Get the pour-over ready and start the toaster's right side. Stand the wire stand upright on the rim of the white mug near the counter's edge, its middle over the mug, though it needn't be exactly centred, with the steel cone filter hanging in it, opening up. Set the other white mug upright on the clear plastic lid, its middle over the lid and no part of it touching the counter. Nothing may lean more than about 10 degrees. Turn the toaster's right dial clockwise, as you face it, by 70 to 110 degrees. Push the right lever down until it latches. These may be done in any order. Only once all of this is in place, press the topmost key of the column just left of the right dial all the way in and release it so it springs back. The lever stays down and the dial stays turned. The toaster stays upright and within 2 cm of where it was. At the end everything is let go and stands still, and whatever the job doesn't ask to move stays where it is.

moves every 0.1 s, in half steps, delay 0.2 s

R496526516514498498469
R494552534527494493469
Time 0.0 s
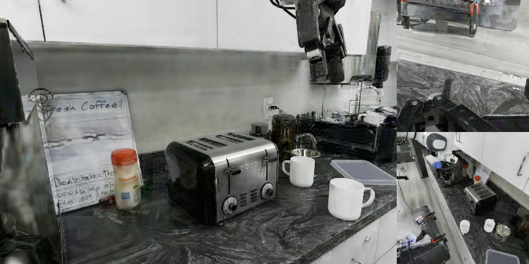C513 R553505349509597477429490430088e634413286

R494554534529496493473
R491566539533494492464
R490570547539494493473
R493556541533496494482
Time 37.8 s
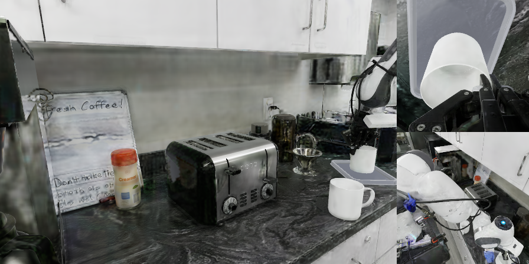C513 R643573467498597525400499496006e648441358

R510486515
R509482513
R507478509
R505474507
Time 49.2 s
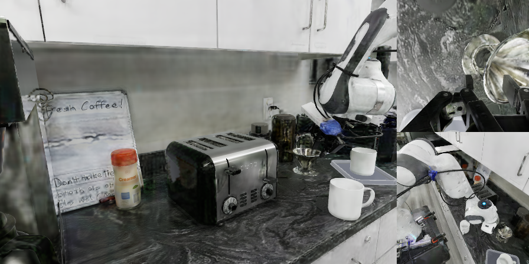C513 R607572463488591540477458588042e625436359

R500550530
R503534525
R504518517
R505508513
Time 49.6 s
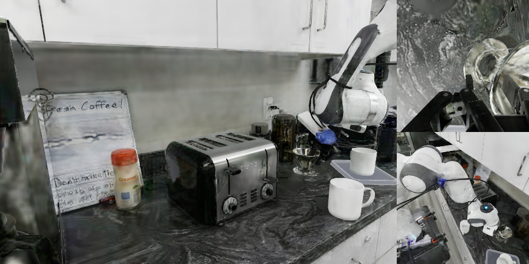C513 R606579466488591540477458588042e625441364

R505504509
R505502507
R505504505
R506504503
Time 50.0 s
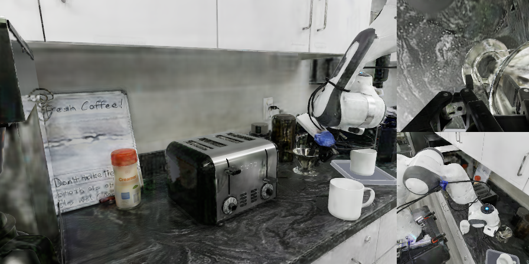C513 R606579467488591541476458587042e625443365

R504504502
R500502502500502500460
R498500502500504502460
R498500500500504502461
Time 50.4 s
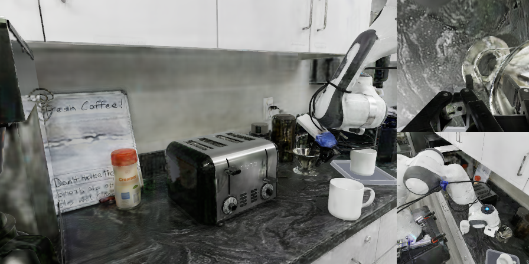C513 R607580467489591541474458587039e625443365

R498500500500502502470
R500500500500500500479
R500500498500500500487
R500500498500500500487
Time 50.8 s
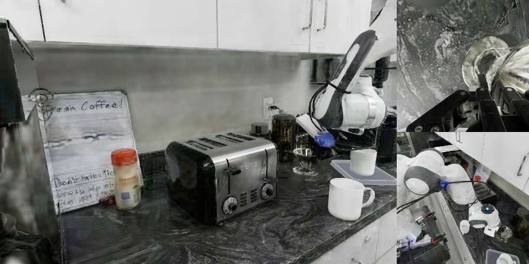C513 R607580468488591541475458587013e625443365

R500500498500500500487
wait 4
R500454484500496500490
R499410472500490500490
R500378448500476500490
R503360424498462500490
R509374402494450497490
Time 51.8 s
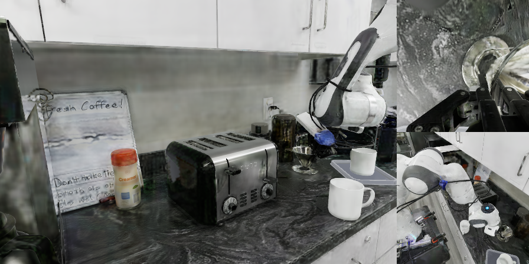C513 R605574468486590542474456586013e628440362

R515394393495444493490
R515420393495440493490
R510436394497438494490
R506448400497438494490e541452410
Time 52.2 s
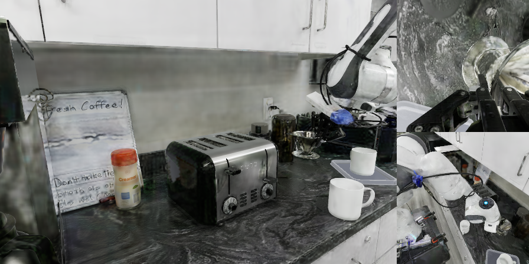C513 R605558459476589538455455577013e639430350

R505454404499440494490e528456417
R501460403499440494490
R499462403499440494490
R501470403497440494490
